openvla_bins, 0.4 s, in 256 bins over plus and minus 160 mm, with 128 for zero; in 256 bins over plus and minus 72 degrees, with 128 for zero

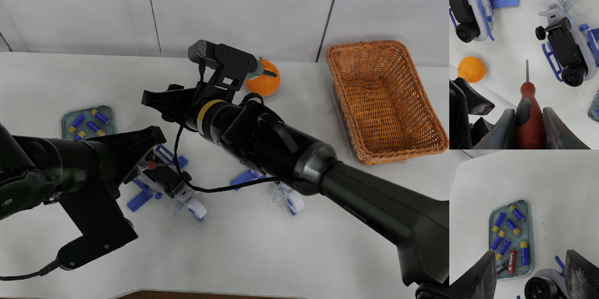R -79 -78 638, -53 -24 81, 81 14 57, 38. L -120 21 511, 26 0 96, -86 45 24, 17. Camera 761, 0 -48 -88

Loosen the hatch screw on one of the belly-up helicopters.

157 197 146 148 132 95 104 127 127 128 128 127 135 0
